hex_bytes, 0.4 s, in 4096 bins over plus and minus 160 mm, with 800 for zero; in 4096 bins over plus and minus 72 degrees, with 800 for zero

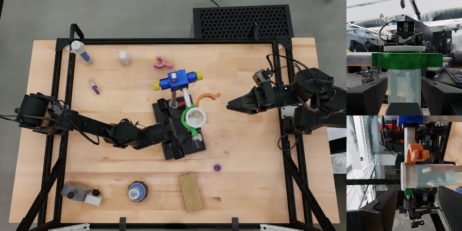R 155 636 166, -98 10 -15, 9 99 6, 41. L 57 677 132, 93 -24 28, 29 1 -96, 46. Camera 949, -1 98 21, 100 1 0

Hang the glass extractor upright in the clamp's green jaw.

8008008008008008007B58127E67A6800800800FEF
